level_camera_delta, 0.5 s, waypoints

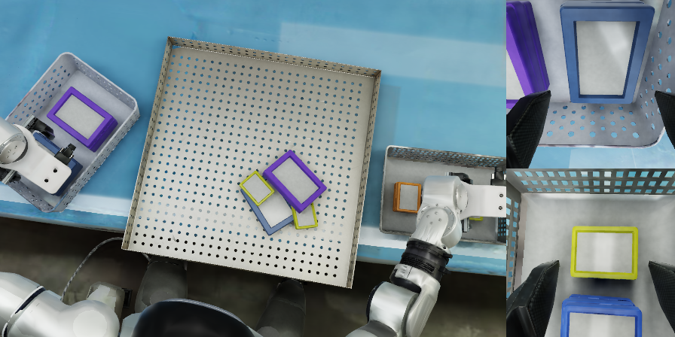R 376 939 120, 53 84 5, -6 9 -99, 67. L -371 885 192, -11 99 9, -60 0 -80, 78. Camera 966, 0 98 19, 100 0 0

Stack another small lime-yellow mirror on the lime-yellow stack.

R498454509497490496499 L500500500500500500500
